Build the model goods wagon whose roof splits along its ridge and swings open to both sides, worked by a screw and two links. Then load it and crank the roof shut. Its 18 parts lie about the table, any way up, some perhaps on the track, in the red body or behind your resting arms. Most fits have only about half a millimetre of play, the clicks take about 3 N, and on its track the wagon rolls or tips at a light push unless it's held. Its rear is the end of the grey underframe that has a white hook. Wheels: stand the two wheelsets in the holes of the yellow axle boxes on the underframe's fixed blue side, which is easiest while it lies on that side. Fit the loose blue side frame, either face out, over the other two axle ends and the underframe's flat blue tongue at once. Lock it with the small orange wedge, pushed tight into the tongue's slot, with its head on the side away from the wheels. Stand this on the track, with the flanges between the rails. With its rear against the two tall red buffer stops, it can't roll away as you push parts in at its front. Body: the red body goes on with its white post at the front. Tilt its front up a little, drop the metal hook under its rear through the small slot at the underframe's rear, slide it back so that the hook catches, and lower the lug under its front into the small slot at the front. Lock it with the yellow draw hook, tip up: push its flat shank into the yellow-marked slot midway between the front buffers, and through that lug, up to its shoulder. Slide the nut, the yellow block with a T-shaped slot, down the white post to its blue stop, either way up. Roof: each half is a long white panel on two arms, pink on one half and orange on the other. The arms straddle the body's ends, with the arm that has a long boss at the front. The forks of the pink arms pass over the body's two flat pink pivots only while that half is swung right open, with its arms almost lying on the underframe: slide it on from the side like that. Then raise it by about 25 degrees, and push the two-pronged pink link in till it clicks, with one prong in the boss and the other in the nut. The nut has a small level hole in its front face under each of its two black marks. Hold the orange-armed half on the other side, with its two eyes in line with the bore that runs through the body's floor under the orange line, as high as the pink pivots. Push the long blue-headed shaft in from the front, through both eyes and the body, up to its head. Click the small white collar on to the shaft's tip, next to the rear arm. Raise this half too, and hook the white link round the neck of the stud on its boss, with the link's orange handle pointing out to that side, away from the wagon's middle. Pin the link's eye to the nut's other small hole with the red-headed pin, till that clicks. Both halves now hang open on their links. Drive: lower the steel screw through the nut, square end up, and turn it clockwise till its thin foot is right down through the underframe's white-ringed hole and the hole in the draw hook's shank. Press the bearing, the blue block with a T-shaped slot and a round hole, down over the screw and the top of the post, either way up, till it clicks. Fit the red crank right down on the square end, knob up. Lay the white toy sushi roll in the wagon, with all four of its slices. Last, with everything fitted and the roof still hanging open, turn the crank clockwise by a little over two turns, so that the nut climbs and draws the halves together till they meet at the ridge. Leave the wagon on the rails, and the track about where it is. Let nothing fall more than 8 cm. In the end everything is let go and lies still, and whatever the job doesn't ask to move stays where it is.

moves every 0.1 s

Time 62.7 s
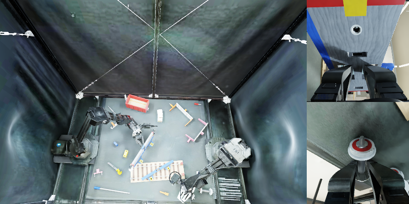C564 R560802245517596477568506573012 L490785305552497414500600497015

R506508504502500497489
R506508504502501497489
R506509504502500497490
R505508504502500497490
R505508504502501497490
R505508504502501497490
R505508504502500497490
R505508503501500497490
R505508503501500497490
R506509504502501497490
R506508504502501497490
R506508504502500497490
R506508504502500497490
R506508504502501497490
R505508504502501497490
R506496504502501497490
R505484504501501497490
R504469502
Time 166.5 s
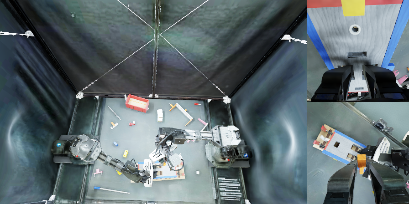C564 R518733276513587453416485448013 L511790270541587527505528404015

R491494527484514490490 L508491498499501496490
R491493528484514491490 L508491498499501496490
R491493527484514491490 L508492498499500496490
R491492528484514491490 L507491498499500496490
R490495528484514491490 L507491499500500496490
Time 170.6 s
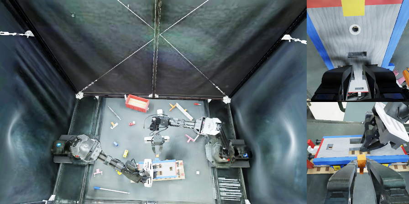C564 R510766295509553416400503491013 L511790270541587527505528404015

R500493498 L508492499499500496490
R499493498 L508491499499500496490
R500493498 L508492498500501497490
R499493498 L508491498499501496490
R500494499 L508492498499501496490
R500493498 L508492498499501496490
R500493499 L507491498499500496490
R499493498 L507491499500500497490
R499493498 L507491498500501497490
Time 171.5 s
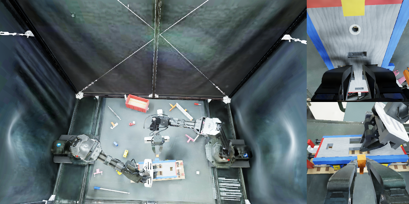C564 R510766295509553416400503491013 L511790270541587527505527404015

R499493498 L508491499499500496490
R500493499 L508491498499501496490
R500493498 L508491498499500496490
R500495499 L508491498499500496490
R500495499 L508491498500501496490
R500495499 L508492499500501497490
R501496491 L508491499499500496490
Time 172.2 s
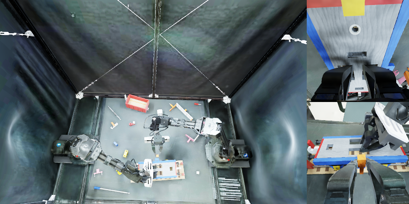C564 R510765294509553416400502491013 L511790270541587527505528404015

R503497484499500502490 L508491498499500496490
R502497484 L508491498499500496490
R502498485 L508491498499500496490
R502501487 L508492497499501496490
R501500490 L508491498499501496490
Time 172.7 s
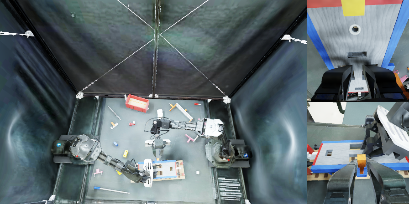C564 R511766290508553416400501491013 L511790270541587527505528404015

R500501491499500501490 L508491499500500496490
R500502493 L508491498499500496490
R500503494 L508491499499500496490
R501505493499500499490 L508491498499501496490
R501503494 L507491498499501496490
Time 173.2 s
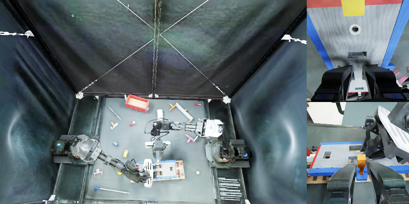C564 R511767287508552415400501491013 L512790270541587527505527404015

R501502496 L508491499499500496490
R500501499 L507491499500500497490
R499498501500501500490 L507491499500500497490
L507491498499500496490
L509491498499501496490
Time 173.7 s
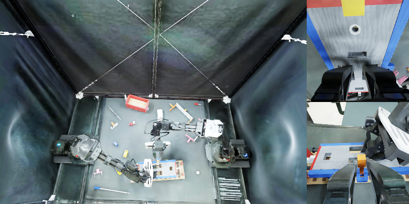C564 R511767287508552415400500491013 L511790270540587527505528404015

L508492498499501496490
L508491498499501496490
L508491497499501496490
L507491498499500496490
L508491499499500496490
L507491498500500496490
L507491498500500496490
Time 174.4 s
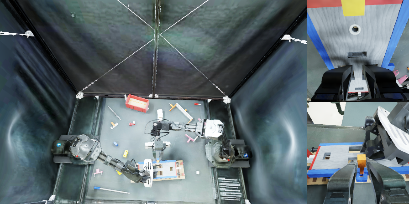C564 R511767287508552415400501492013 L512790270541587527506528404015

L508491498499500496490
L507492499499501497490
L508492499499501497490
L508492498499500496490
L508491498499501496490
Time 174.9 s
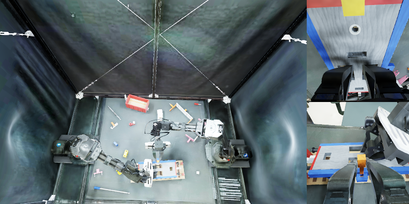C564 R511767287507552415400501492013 L511790270541587527505527404015

L508490499500501496490
L507491498500500496490
L507492499500500497490
L508491499499500496490
L508491498499500496490
L509490498499501496490
R499502502 L508491497499501496490
R497505503499500500490 L509491498499500496490
R499508503 L508491497499501496490
R500511503499500499490 L508491498499500496490
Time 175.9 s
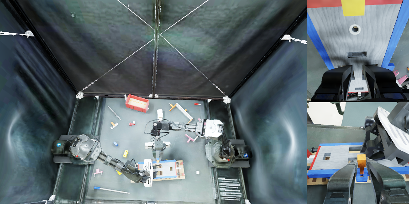C564 R511768287507552415400501492013 L511790270541587527505528404015

R501512503 L507491498499500496490
R501513504 L508491498499500496490
R500513504 L508490498499501496490
R501513503 L508491498499501496490
R500512504 L508491499499500496490
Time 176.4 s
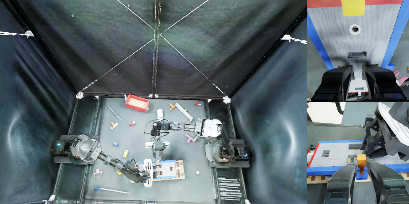C564 R511770287507552415400501492013 L512790270541587527505527404015

R501512504 L508491499500500496490
R501511504 L507491498500501496490
R501508503 L507491498500501496490
R500505501 L508491499499500496490
R499503499 L508491499499500496490
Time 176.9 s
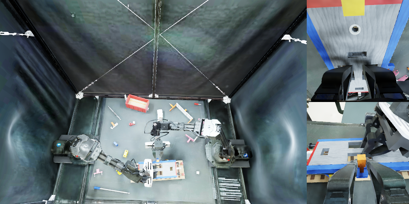C564 R511772288507551415400501492013 L512790270541587527505528404015

R499502500 L508491498499500496490
R499502500 L507491498499500496490
R499502500 L508491498499500496490
L507491498499500496490
R499502500 L508491499499500497490
R499502500 L507491498499501497490
L507492499500500497490
L508492498500500496490
L508491498499501496490
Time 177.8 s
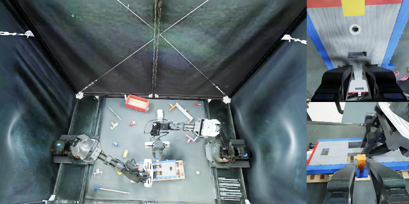C564 R510772288508551414400501492013 L511790270541587527505527404015

L509491498499501496490
L509490498499500496490
L508491499500500496490
L507491497500501496490
L508491498499500496490
R500502500501500501490 L508491498499500496490
R501503501 L508491499499500496490
R502507501 L508491499500500496490
R502510501501500500490 L508491499499500496490
R502510501 L508490499500501496490
R502508501 L508490498500501496490
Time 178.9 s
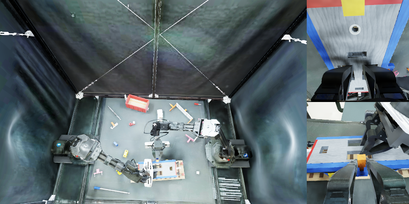C564 R510773288507552415400501492013 L511790270540587527506527404015

R502509502 L508491498499501496490
R503511503 L509490498500501496490
R503512503 L509490499500501496490
R503513504 L509490499500501496490
R503513504 L509490499500501496490
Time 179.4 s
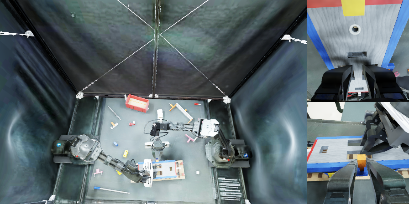C564 R510774288507551414400500492013 L511791270540588527506527404015

R503513504 L509489499500501495490
R504512504 L510488500500501495490
R503509503 L510488499501501495490
R503506502 L510487499501501495490
R503506501 L511487499501502495490
R503506502 L510488500500501495490
R502506502 L510488500500501495490
R502506502 L511487499500501495490
R502506502 L510488499501501495490
R503507502 L510487500501501495490
R503506502 L510487499500501495490
R503507502 L511487499500501495490
R503507502 L510487499500501495490
R503506502 L511487499500501495490
R502506501 L511487499500501495490
R502506502 L510487499500501495490
R502506501 L511487499500501495490
R502506502 L510487498500501495490
R502505501 L510488498500501495490
R503506501 L510487498500502495490
R503506501 L510488499500501495490
R503506502 L511487499500501495490
R502506501 L510487499500501495490
R502505502 L510487499500501495490
R502505501 L510488499500501495490
R502505501 L510487499500501495490
R502505501 L510487499500501495490
R502506501 L510488498500501495490
R502506502 L510487499500501495490
R502505501 L510487499500501495490
R502506502 L510487499500501495490
R503505501 L510488498500501495490
R502505501 L511487499500501495490
R502505501 L510487499500501495490
R503508503 L510487499500501495490
R504512503 L510487499500501495490
R503512503 L510488499500501495490
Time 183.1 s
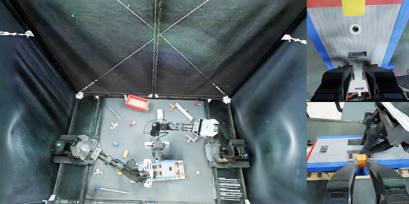C564 R510775289507551415400500492013 L511791270539588527506527404015

R504512504 L510487499500501495490
R504513504 L511487499500501495490
R503513504 L511485498500502495490
R504514505 L511485499500501495490
R504513505 L512484498501502494490
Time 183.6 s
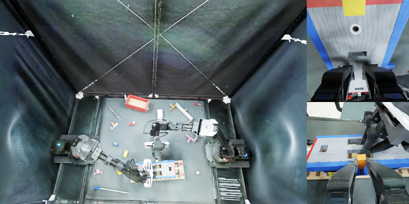C564 R509776289507551415400499492013 L510792270539588527506526404015

R504512504 L512484498501502494490
R503509503 L512484498500502494490
R502506502 L512484500501502494490
R503507502 L512484500501501494490
R503507502 L512483499501502494490
R503507501 L512484500501502494490
R504508501 L512484500501502494490
R503508502 L512483499501502494490
R503508502 L512484500501501494490
R503508502 L512483499500501494490
R503507502 L512484499501502494490
R503507501 L512484500501502494490
R503507501 L512483499500502494490
R503508502 L512483499500501494490
R503508502 L512483499501501494490
R503507502 L511484498501502494490
R503507501 L512484499501502494490
R502504501500500499490 L512484499501502494490
R500499501500500500490 L512484500501501494490
R500500501500500500516 L511484500501501494490
R500501501500500500516 L511484498500502494490
